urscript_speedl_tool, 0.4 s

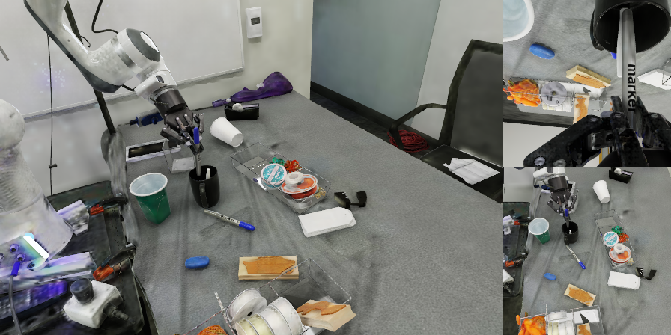R -173 423 726, 48 69 -55, 74 2 67, 13. Camera 615, -4 56 83, 100 7 0

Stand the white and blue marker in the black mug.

speedl(in_tool([0.057, 0.000, 0.041, 0.00, 0.00, 0.00]), a=5)
rq_move(255)
